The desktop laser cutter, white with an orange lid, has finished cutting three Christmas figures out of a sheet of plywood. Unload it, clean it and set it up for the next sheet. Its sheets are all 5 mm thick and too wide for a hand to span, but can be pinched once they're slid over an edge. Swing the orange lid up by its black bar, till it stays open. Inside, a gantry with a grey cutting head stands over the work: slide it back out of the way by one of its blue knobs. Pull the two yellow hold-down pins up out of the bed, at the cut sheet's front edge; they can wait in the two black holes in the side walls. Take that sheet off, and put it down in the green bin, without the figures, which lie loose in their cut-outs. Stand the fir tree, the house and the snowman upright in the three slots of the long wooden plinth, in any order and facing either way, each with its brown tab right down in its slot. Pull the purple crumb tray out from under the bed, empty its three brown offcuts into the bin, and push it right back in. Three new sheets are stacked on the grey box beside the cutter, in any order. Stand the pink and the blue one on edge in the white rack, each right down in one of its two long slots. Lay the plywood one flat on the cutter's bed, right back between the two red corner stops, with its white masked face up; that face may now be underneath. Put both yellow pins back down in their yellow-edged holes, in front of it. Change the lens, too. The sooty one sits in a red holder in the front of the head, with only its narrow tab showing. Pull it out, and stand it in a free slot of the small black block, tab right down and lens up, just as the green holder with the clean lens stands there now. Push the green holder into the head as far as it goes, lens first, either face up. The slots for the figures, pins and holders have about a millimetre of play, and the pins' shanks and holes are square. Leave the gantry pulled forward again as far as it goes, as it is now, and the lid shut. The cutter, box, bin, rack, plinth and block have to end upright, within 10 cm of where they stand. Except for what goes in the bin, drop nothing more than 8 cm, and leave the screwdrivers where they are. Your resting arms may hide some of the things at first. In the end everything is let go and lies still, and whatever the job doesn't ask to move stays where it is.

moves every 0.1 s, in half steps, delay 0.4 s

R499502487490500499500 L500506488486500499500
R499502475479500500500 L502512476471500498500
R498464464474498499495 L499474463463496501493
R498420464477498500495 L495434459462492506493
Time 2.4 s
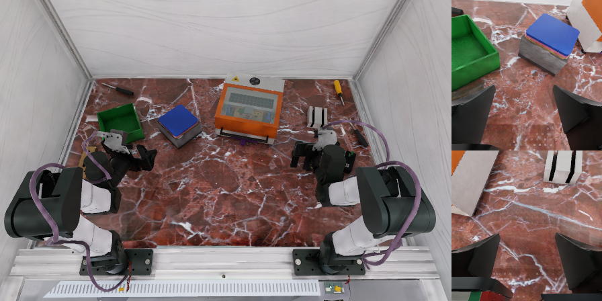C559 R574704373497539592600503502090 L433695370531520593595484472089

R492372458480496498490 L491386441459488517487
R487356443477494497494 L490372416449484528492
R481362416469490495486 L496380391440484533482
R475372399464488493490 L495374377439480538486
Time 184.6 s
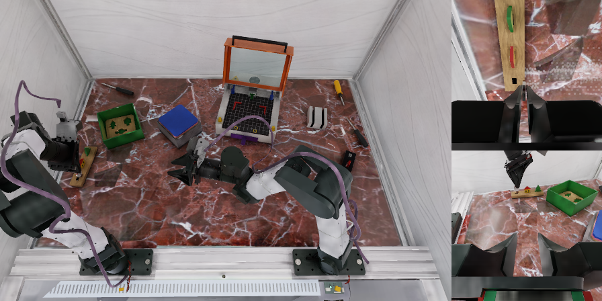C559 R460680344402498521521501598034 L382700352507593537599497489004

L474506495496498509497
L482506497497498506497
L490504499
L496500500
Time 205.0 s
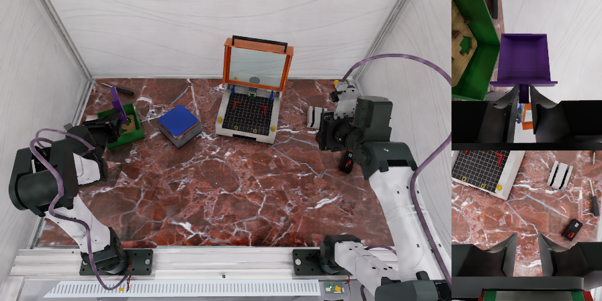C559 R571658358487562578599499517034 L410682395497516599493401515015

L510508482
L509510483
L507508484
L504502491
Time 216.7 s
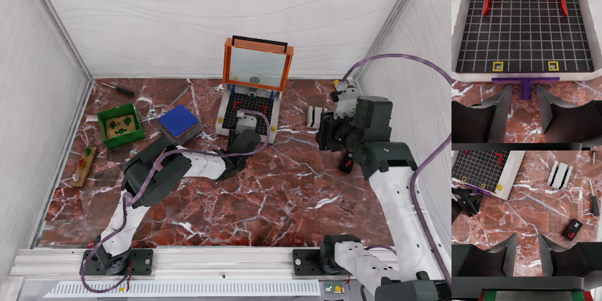C559 R571658358487562578599499517034 L518706385520541589598501478038

L406424525478542522488
L386434543480550517493
L364456549480554514490
L359472548481556511494
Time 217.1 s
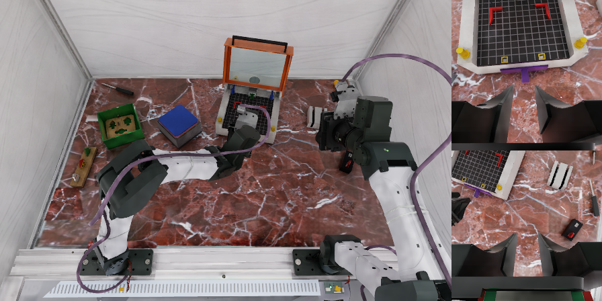C559 R571658358487562578599499517034 L516692378525546585595504470028

L363488543482558508493
L370494539482562506500
L378490541487560501495
L385498544490558499500
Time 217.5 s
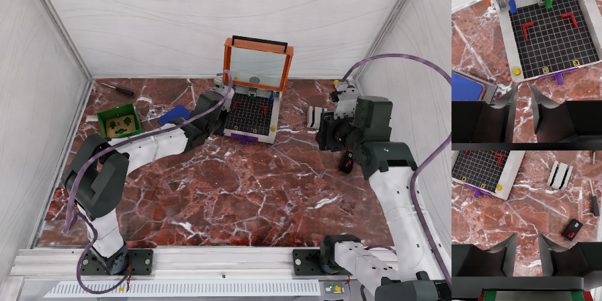C559 R571658358487562578599499517034 L495682391533555577590507456016

L407516538491554496500
L422528529491550493500
L453540514496544489493
L472544507501538486493
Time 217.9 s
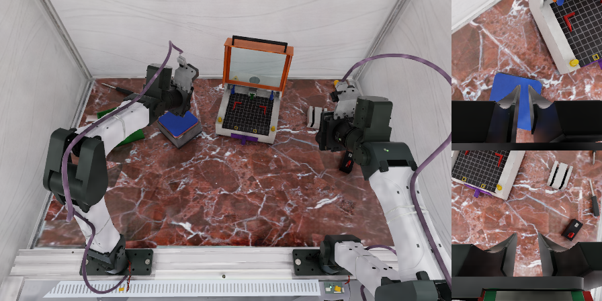C559 R571658358487562578599499517034 L468678404545559567580507441009

L499550491499528487500
L515550486498520489500
L527546479498514492500
L529552471496512493500
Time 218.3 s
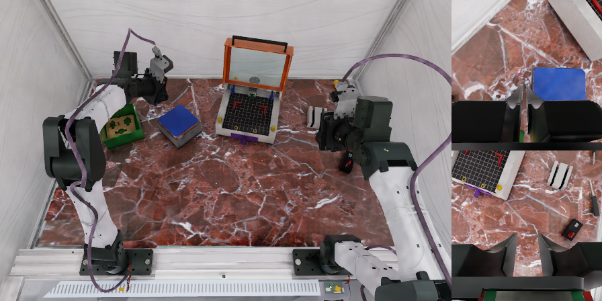C559 R571658358487562578599499517034 L451682414555559559570505429001

L528546469493510495500
L523536472493508495500
L520522479494508494500
L520516479494508494500
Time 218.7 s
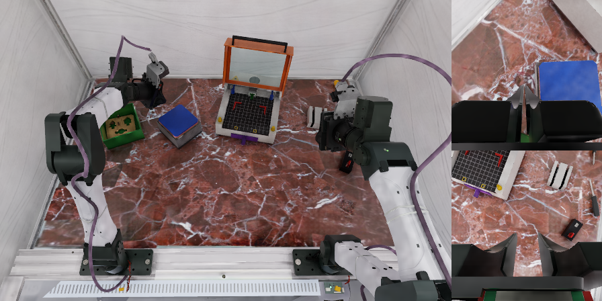C559 R571658358487562578599499517034 L449687415560557556566504425000

L521518476494508494500
L520518474493508495500
L519518477493506495500
L516510484495504496500
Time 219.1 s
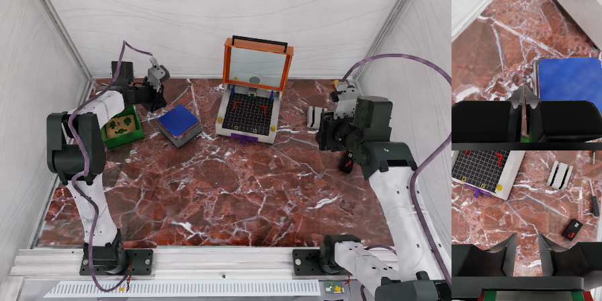C559 R571658358487562578599499517034 L449690414560557556566504425000

L513502490
L509500495
L502494499
L499494503
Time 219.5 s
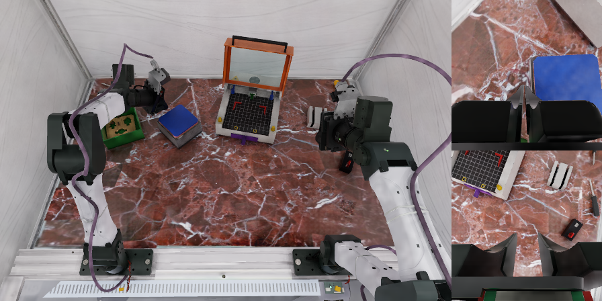C559 R571658358487562578599499517034 L450693412562557553564501423000

L497494502
L498494501
L498494501
L498494501
